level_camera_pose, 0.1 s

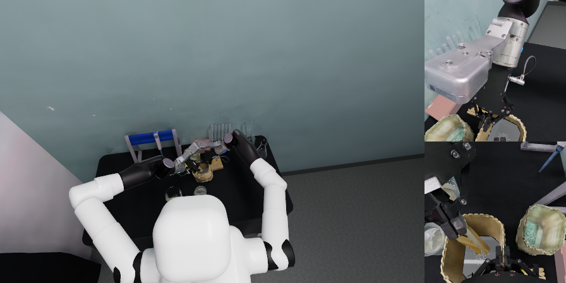R -74 1045 670, -69 73 -5, -16 -9 98, 3. L -93 983 611, 54 67 51, 59 13 -80, 1. Camera 1213, -1 79 62, 100 1 0
R481761418431573495484491598003 L477746403554567551559513420001

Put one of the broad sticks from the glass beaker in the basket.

R481761418431573495484491598000 L478750404554567551559512420000
